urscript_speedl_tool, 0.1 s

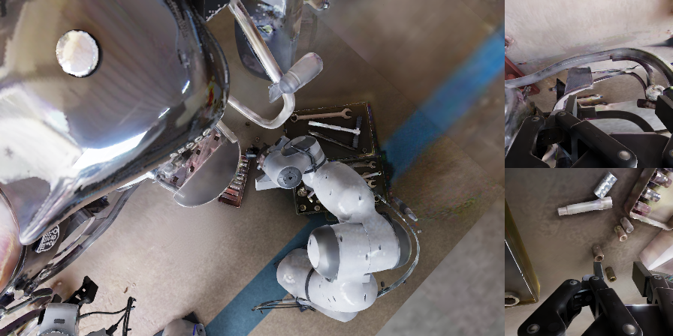R 44 1338 205, -23 89 39, -97 -19 -14, 41. L -473 1031 -230, -24 88 40, -86 0 -51, 89. Camera 1399, 1 100 10, 100 -1 0

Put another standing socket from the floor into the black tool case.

speedl(in_tool([0.006, 0.022, 0.011, -0.06, 0.01, -0.01]), a=5) # right
rq_move(138) # right
speedl(in_tool([0.000, 0.000, 0.000, 0.00, 0.00, 0.00]), a=5) # left
rq_move(1) # left
